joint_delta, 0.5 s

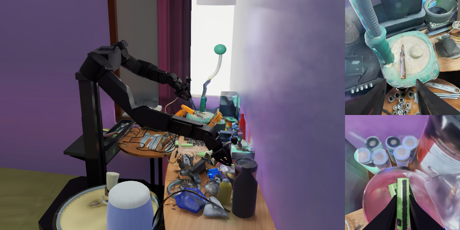R joints -53 19 15 -27 -24 -7 41, 684 -410 57, 60 -19 -78, -29 -96 1, 17. L joints 26 -60 -45 112 54 23 -46, 447 303 154, 68 -14 -71, -31 -94 -11, 44. Camera 570 -1825 810, -10 93 -34, 99 11 0

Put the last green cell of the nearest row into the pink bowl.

R496497501511500501495515 L500500500500500500500501
